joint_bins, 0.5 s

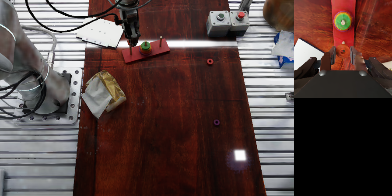R joints 7 -6 37 147 -8 61 35, 300 175 98, 0 0 -100, 30 -95 0, 30. Camera 360 -353 847, -1 38 -93, 100 0 0

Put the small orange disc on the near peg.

128 127 128 130 125 132 130 0
